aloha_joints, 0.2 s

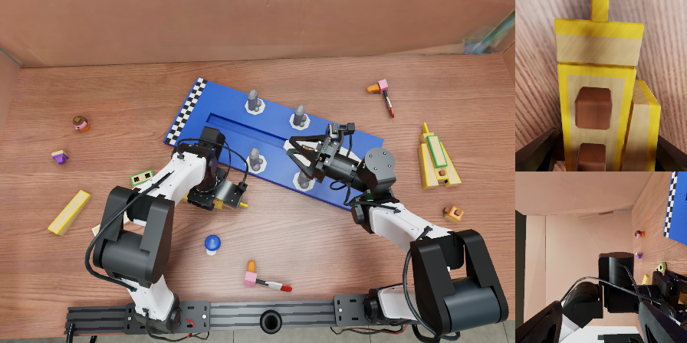R joints 10 90 30 58 -52 90, 345 -58 229, 48 88 -2, -2 -1 -100, 57. L joints -17 110 64 -45 0 94, 308 152 22, 0 0 -100, -93 37 0, 64. Camera 32 32 909, 36 -1 -93, -4 -100 0
[-0.291, 1.914, 1.124, -0.786, 0.002, 1.644, 0.68, 0.166, 1.563, 0.528, 1.004, -0.912, 1.571, 0.61]

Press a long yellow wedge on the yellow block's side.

[-0.291, 1.912, 1.128, -0.784, -0.001, 1.650, 0.55, 0.166, 1.563, 0.528, 1.004, -0.912, 1.571, 0.62]
